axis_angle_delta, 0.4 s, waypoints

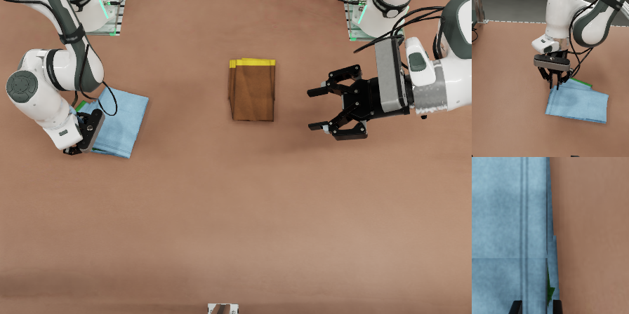R 500 -439 38, 0 0 -100, 97 -25 0, 25. L 565 172 425, -2 -88 -47, -100 2 1, 70. Camera 873 28 1040, -32 -1 -95, -2 100 0

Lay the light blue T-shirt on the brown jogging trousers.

right position: 0.0 -0.1 0.0; rotation: -0.18 0.98 0.02 0.5; gripper: 0.0
left position: 0.0 0.0 0.0; gripper: 7.0
